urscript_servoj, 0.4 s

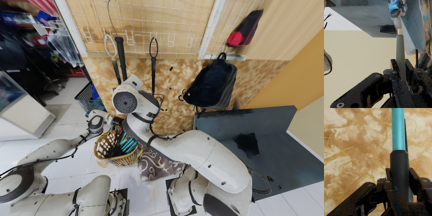R joints 32 -22 9 -109 -41 138 51, 495 80 1112, 89 14 -44, -13 99 4, 27. L joints -97 -75 89 -126 6 118 80, 480 91 714, -23 -91 -36, 97 -21 -8, 14. Camera -30 -20 1462, 68 -18 -71, -18 -98 9
servoj([0.5574, -0.3916, 0.1533, -1.9017, -0.7208, 2.4052, 0.8949]) # right
rq_move(177) # right
servoj([-1.6887, -1.3085, 1.5462, -2.1941, 0.1092, 2.0636, 1.3968]) # left
rq_move(214) # left

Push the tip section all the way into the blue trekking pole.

servoj([0.5582, -0.3916, 0.1530, -1.9017, -0.7206, 2.4045, 0.8953]) # right
rq_move(255) # right
servoj([-1.7110, -1.3039, 1.5350, -2.1632, 0.0997, 2.0526, 1.3838]) # left
rq_move(253) # left
